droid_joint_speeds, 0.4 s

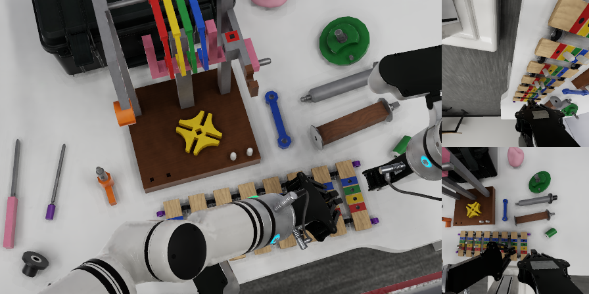R joints 29 87 -145 -91 49 58 58, 267 -197 61, 10 12 -99, 1 -99 -12, 0. L joints -43 -123 153 47 -92 -15 242, 266 -130 37, 15 -70 -70, 98 20 0, 7. Camera 110 69 822, 32 -9 -94, -27 -96 0

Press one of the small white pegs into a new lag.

[0.00, 0.00, 0.00, 0.00, 0.00, 0.00, 0.00, 1.00, -0.01, -0.02, 0.02, -0.05, -0.15, 0.02, 0.14, 1.00]
